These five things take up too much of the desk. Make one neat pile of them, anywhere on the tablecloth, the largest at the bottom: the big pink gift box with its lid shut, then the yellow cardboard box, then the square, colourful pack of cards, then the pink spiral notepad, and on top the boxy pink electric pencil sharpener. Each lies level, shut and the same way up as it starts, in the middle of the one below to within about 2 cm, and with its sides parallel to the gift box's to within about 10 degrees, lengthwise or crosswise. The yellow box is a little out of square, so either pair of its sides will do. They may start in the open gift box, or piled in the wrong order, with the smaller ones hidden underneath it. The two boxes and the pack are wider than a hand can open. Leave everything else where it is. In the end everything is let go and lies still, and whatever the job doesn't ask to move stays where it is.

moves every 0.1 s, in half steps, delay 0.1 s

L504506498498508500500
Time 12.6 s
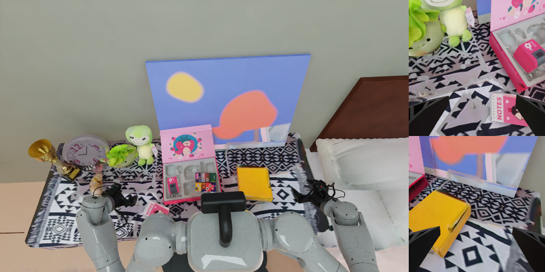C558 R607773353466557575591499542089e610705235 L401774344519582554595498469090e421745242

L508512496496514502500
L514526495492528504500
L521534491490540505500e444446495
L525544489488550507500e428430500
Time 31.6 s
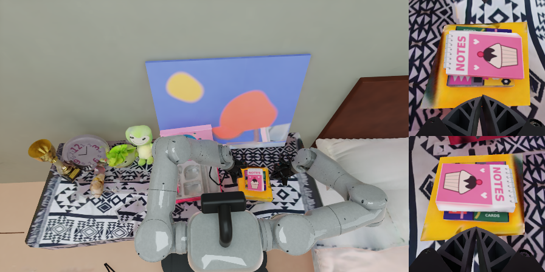C558 R583797371452588502506501600000e628697305 L540798374548588500499500400031e462678350

R562472500 L418492493500456502540
R576468500 L393490488500444502530
R580466501 L380488489500436502516
R564472500 L375488485498434502500
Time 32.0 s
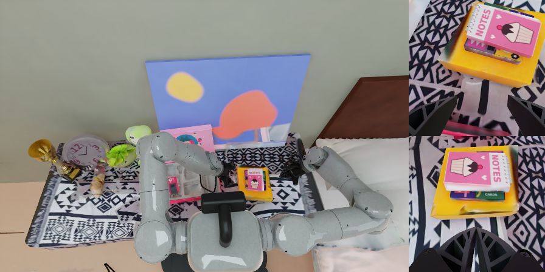C558 R594792371452588502506501600000e629698300 L524796373544588516532501405072e451673349

R548480501 L377488485496434502500
R526490502 L377488485496432502500
R512496503 L379488485498432500500e400506466
L379490483498434500500e398514460
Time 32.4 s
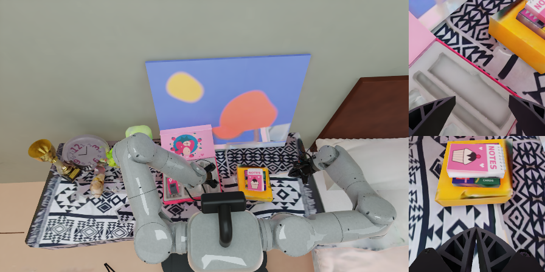C558 R602788370452588503507501600000e630699297 L499794371531589534573501432074e433670343

L379492483496432500500
L379490483496432500500
L379488485496432500500
L383490485496434500500
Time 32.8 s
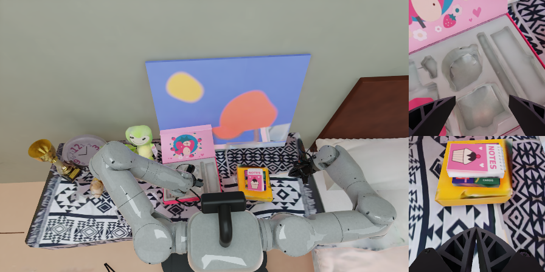C558 R603788371452588503507501600000e630699297 L473792368511590543597501474074e416672335

L387490487498438500500e424520433
L405490488498448500500e433520438
L422494489498454498500
L458496496500476498500
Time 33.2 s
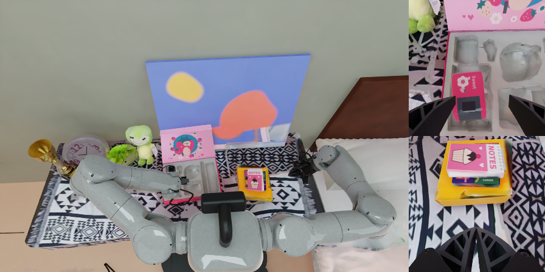C558 R603788371452588503507500600000e630699297 L452791366493591542599501515074e403674324

L488498499500494498500
hold
hold
hold
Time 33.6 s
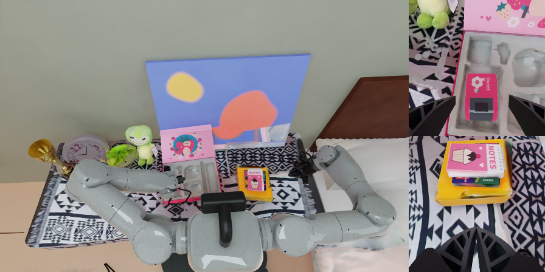C558 R603788371452588503507500600000e630699297 L449790366491591541598500522074e401675321

hold
L500502500
L500506500
L500514502
L498522502
L498532502
L500540502
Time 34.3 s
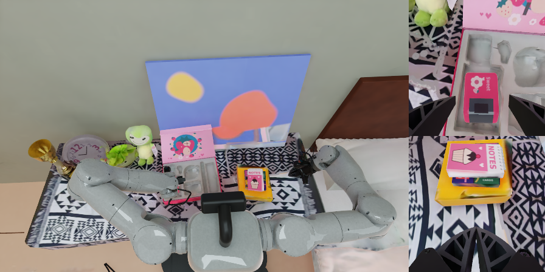C558 R603788371452588503507500600000e630699297 L449793366491591541598500522074e401676323

L500542500
L500542498
L498534498
L500526498
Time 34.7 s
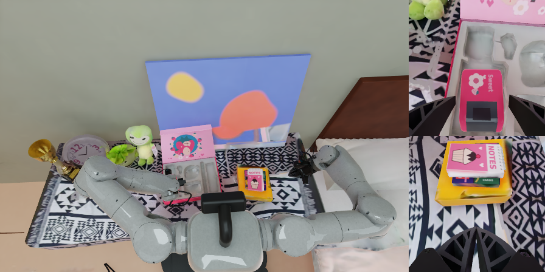C558 R603788371452588503507500600000e630699297 L449801366491591541598500522074e403681327

L500514500500502500462
L500506500500502500462
L498502500500500502476
L498502500500500502485
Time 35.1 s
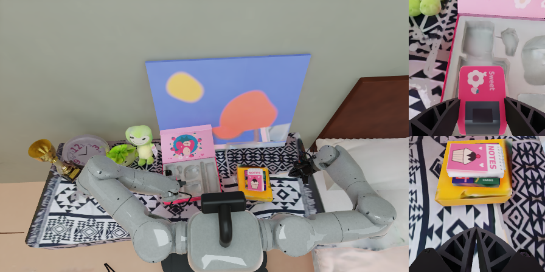C558 R603788371452588503507500600000e630699297 L449803366491591541598500521052e404682328

L498502500500500500485
L498502500500500500485
hold
hold
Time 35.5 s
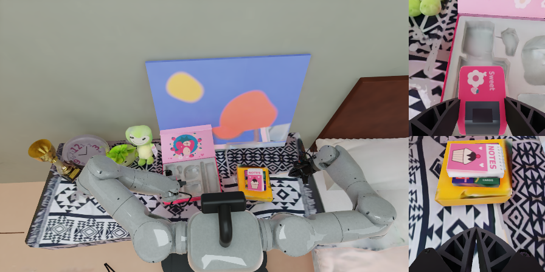C558 R603788371452588503507500600000e630699297 L449803366491591541598500521052e404682328

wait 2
L498494500
L498488500
L508470500500502500490
L518456503502506500490
L546448509502520500490
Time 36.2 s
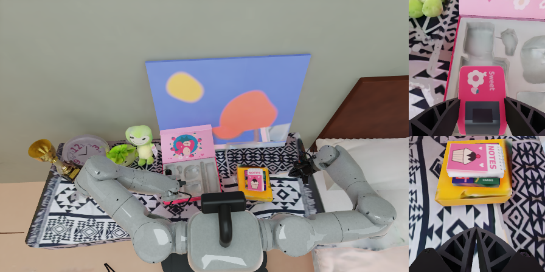C558 R603788371452588503507500600000e630699297 L449800365491591541598501520052e404680327

L568448510502532500490
L599460514502544498490
L617474513502554498490
L630482512502560500490
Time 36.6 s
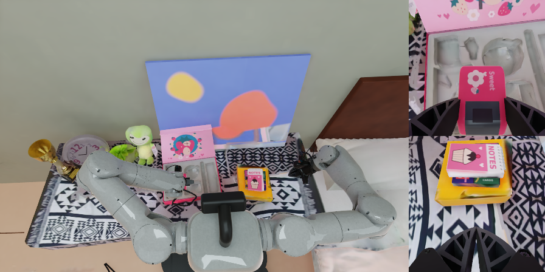C558 R603788371452588503507500600000e630699297 L464792367502591541600500495052e409674330

L630486510502560500490
L632486512502560500490e562502544
L630488512502560500490e562504540
L632488510502558498490
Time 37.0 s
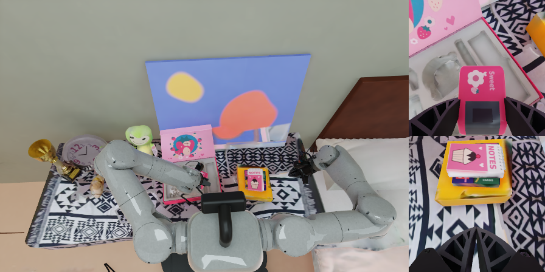C558 R603788371452588503507500600000e630699297 L493789369521591536586500449052e424673340

L630488510502558500490
L632488510502560500490
L634486512502558498490
L632488510502558498490
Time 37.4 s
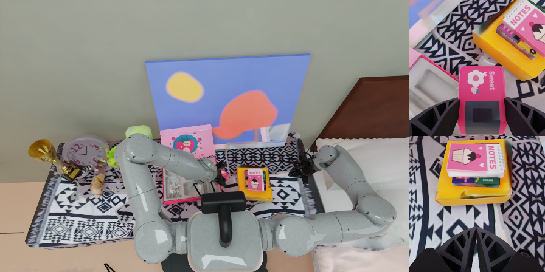C558 R603788371452588503507500600000e630699297 L516787370533591525561500421052e437672346

L632490510502558500490
L632494510502558500490
L634496510502558498490
L618506507500552500490
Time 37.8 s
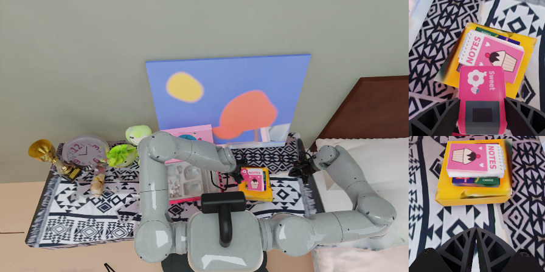C558 R603788371452588503507500600000e630699297 L542786372541591509523500403052e455675349

L604512504500546500490
L574516504502532500490
L550520503502520500490
L524520499500508500490
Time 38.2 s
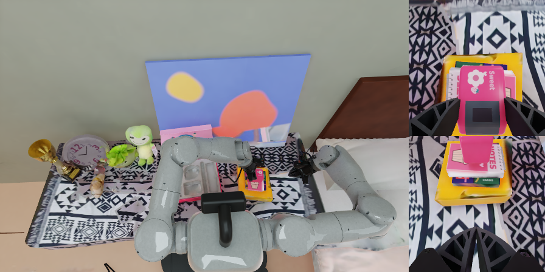C558 R603788371452588503507500600000e630699297 L560789373542591497493500400052e472681349

L510516499
L502512498
L504508500
L504506498500502498523
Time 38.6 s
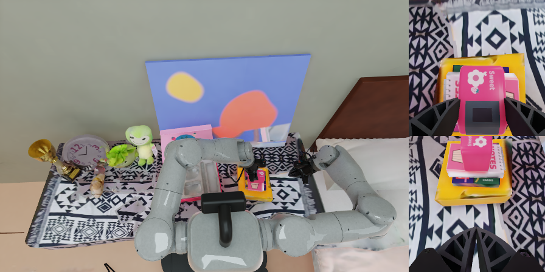C558 R603788371452588503507500600000e630699297 L561791373542591497493500400052e475684349

L502506498502502500523e510496497
L500504498500500500517e508494496
hold
hold
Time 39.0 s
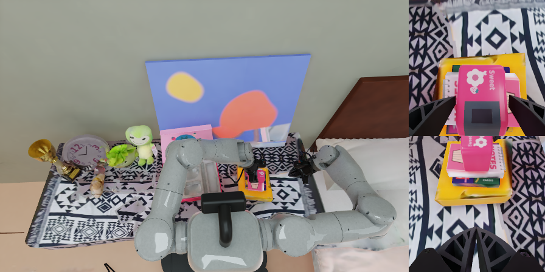C558 R603788371452588503507500600000e630699297 L561792373542591497492500400073e476683349

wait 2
L502490498
L502482498
L500470500
L498460502
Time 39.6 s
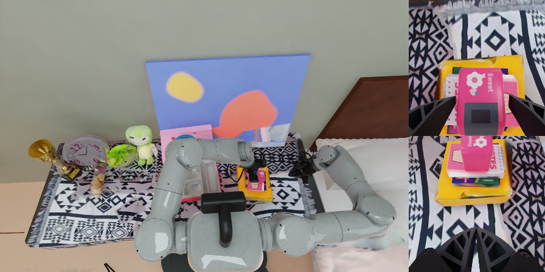C558 R603788371452588503507500600000e630699297 L562789373542591496492500400073e476682349

L500456502
L500456500
L498474500
L498490502
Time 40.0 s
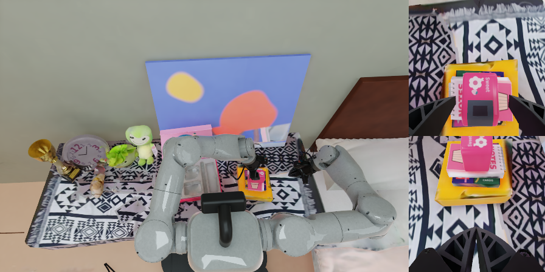C558 R603788371452588503507500600000e630699297 L562782373542591497492500400073e474677348

hold
hold
L482496499500498500475
L464494496500498498475
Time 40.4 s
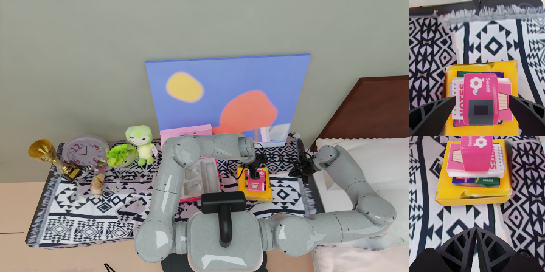C558 R603788371452588503507500600000e630699297 L561781373542591497492500400068e473675348

L430486498500496496486
L400482498500492494500
L372474501500490492500
L356472498498490492500
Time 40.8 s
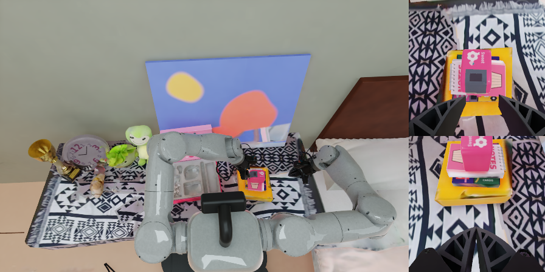C558 R603788371452588503507500600000e630699297 L546778371546589498495500400050e459670347

L348472501498488492500e346476465
L348472503501486490500e343488451
L350472503499486490500
L351472505501486490500
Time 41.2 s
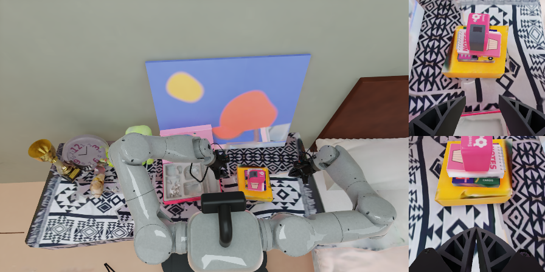C558 R603788371452588503507500600000e630699297 L516773371551586501502500400050e430665339

L351474511503486488500
L351476511501486488500e377522403
L351476519501484488500e388536397
L352478525501482486500
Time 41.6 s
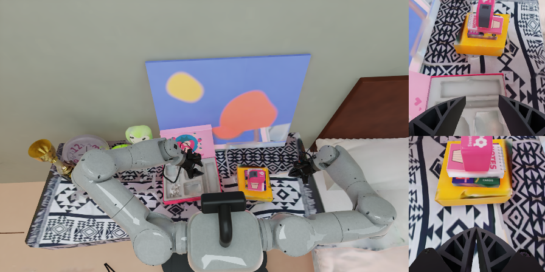C558 R603788371452588503507500600000e630699297 L486769372557582505509500400050e407666323

L352480535503482486500
L353480540505482488500
L355482552505482486500e457550439
L358484560505480486500e470550464
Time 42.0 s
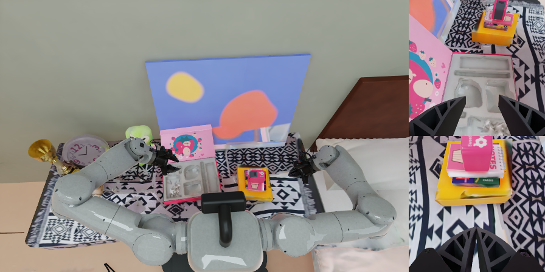C558 R603788371452588503507500600000e630699297 L457765378563577512519500402050e394673307

L371494577505478484500
L385500589505478482500
L414510603503478484500
L439518611503478486500
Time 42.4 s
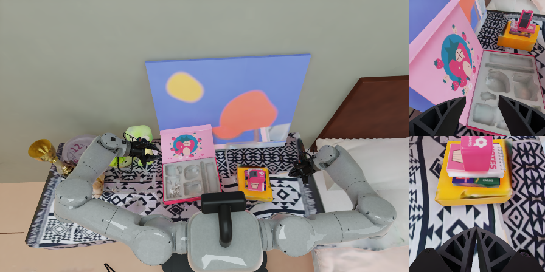C558 R603788371452588503507500600000e630699297 L433761395570567525533501406050e392680308

L476522599503484490500
L495526584502488492500
L503518546500496494500
L501514512
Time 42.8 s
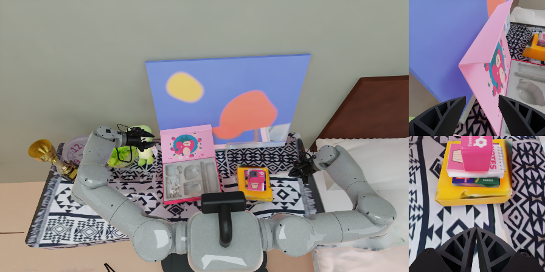C558 R603788371452588503507500600000e630699297 L428763414572560535543501410050e398686322

L498506500
hold
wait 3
L506504502
L512510505
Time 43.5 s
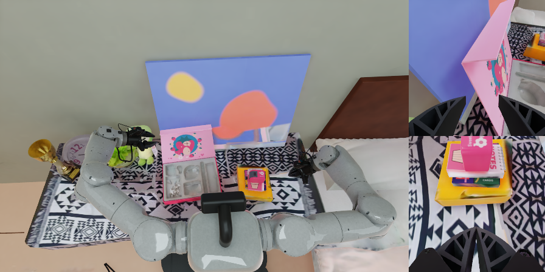C558 R603788371452588503507500600000e630699297 L428764415572560534543500410050e400688325

L523520511
L533530516
L539536518
L541538518e528506532
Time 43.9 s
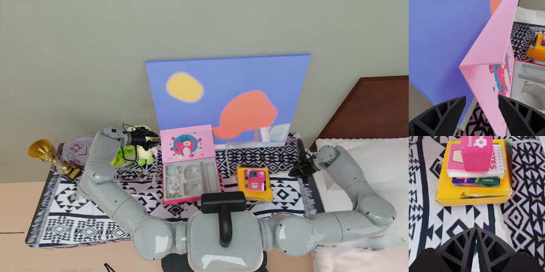C558 R603788371452588503507500600000e630699297 L433768418572560535543500410050e402690327

L536528502e517494519
L527520484
L517500457506506502500
L510488438512510503500
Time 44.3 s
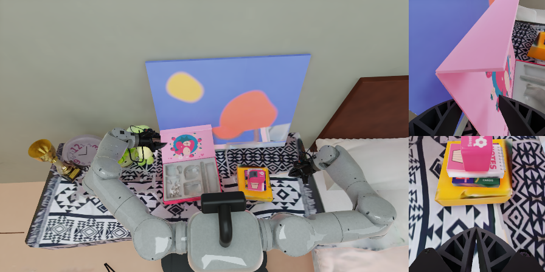C558 R603788371452588503507500600000e630699297 L440773416572560534541502409050e403688328

L507484420518514503500
L509486412522518503500
L509496406524520505500
L511504409528520506500
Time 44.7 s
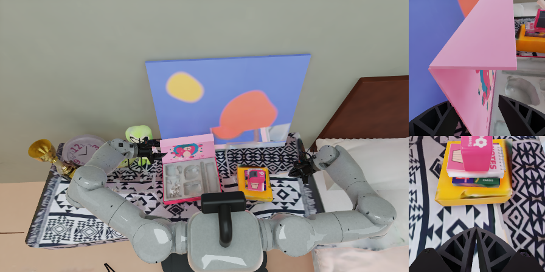C558 R603788371452588503507500600000e630699297 L441772401574558534531515406050e396683317

L511516411528520506500
L511526412528520506500
L511538418528520506500
L511546422528520506500
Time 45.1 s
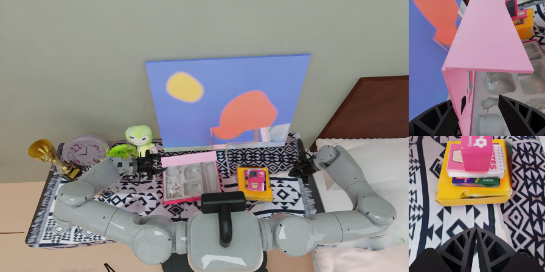C558 R603788371452588503507500600000e630699297 L444778381576555534512539409050e389686303

L508556428526520506500
L508562434524520505500e488544469
L507566444520516507500e495536488
L505566452518514505500
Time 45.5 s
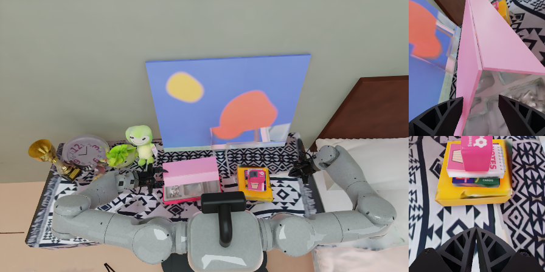C558 R603788371452588503507500600000e630699297 L445788370578553533498555416050e387692298

L502562458514514505500
L502558466512512507500
L502546474508508504500
L499538480504506504500e514502543
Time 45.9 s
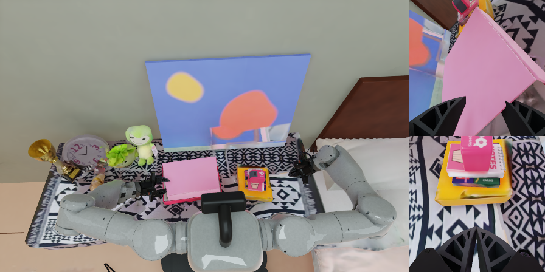C558 R603788371452588503507500600000e630699297 L446800363579552532488564424050e388696302

L493524488e514494541
L489514489502504502500
L478504497
L472502494e503492510
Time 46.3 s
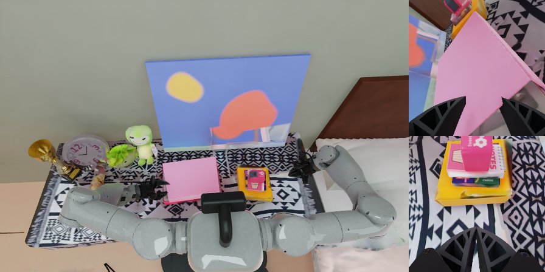C558 R603788371452588503507500600000e630699297 L443803361579553531486565425050e389695306

L468492496e502484506
L466484496
L468466500
L468454500
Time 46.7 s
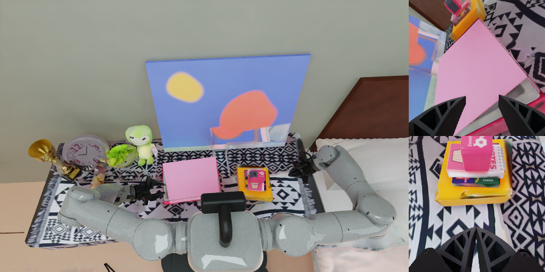C558 R603788371452588503507500600000e630699297 L438801360579553531486565425050e389694305

L478444505
L481442509
L491460510
L499482510
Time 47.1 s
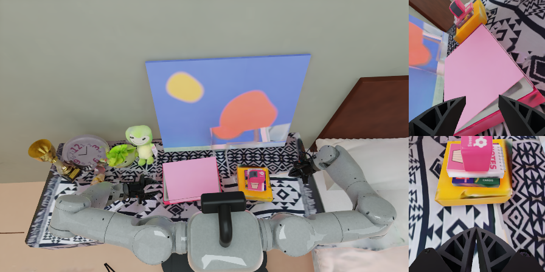C558 R603788371452588503507500600000e630699297 L433792359579553531486564425050e387689297

L502496502
hold
hold
R498498500 L516498501498498502460
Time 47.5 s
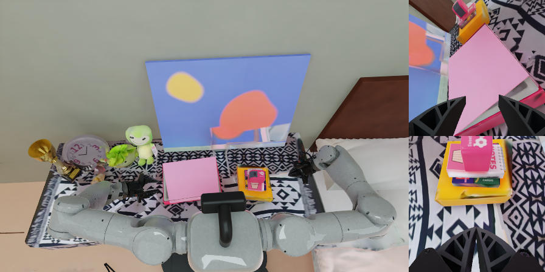C558 R603788371452588503507500600000e630699297 L433791360579553532486565426050e387688297

R496498500 L532498504494498504460
R492494502500498502500 L564490510490496507465
R488492503 L585488513487496511485
R484490507502498502500 L613482513483496513500
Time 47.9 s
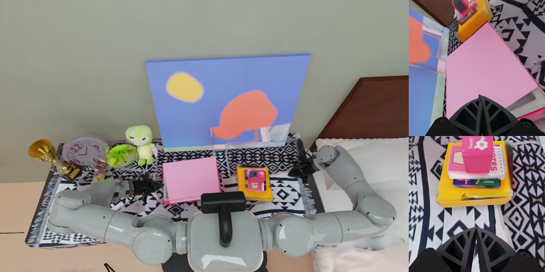C558 R602787371451587502506501600000e630699297 L444790362574559531486559420000e389682302

R482490507502498502500 L629484516479494515500e531458552
R482488505500498504500 L640482510477494515500e533470554
R480488507500496504500 L642480510477494511500
R480488507 L642484508475496511500
